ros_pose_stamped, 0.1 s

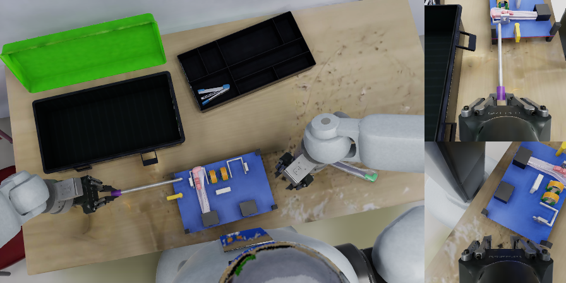R 206 -159 84, -13 23 -97, 86 51 1, 35. L 274 270 46, 0 -50 -86, -100 0 0, 16. Camera 95 49 1343, 20 -4 -98, -21 -98 0
right_pose: {position: {x: 0.2059, y: -0.1591, z: 0.0840}, orientation: {x: -0.491, y: -0.861, z: -0.068, w: 0.113}}
right_gripper: {position: 0.0346}
left_pose: {position: {x: 0.2739, y: 0.2699, z: 0.0457}, orientation: {x: 0.684, y: -0.681, z: 0.185, w: 0.185}}
left_gripper: {position: 0.0158}

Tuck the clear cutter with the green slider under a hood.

right_pose: {position: {x: 0.2020, y: -0.2171, z: 0.0853}, orientation: {x: -0.609, y: -0.781, z: -0.082, w: 0.106}}
right_gripper: {position: 0.0343}
left_pose: {position: {x: 0.2738, y: 0.2701, z: 0.0455}, orientation: {x: 0.684, y: -0.681, z: 0.185, w: 0.185}}
left_gripper: {position: 0.0000}
